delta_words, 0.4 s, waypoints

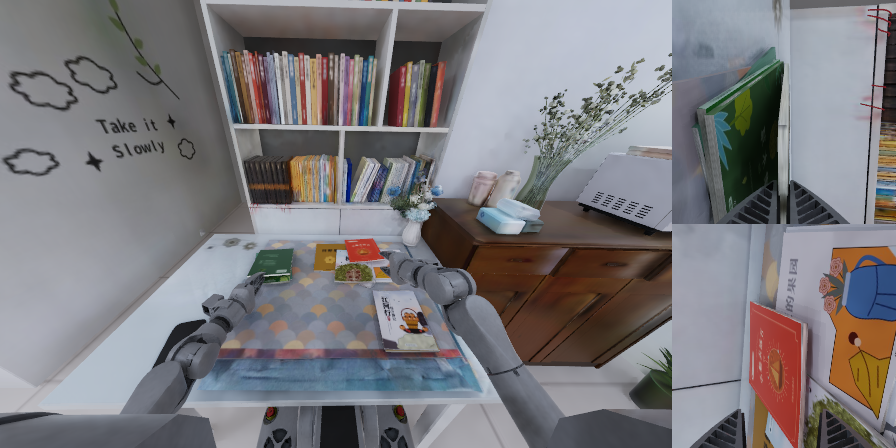R 199 493 585, -21 50 84, 12 87 -49, 49. L -283 554 554, 12 19 98, 2 -98 19, 5. Base. Camera 609, 1 49 87, 100 -2 0

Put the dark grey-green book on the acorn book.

R up 1 tipaway 0 open 1 L right 2 down 12 tipnear 7 tipleft 1 open 17 B500500500
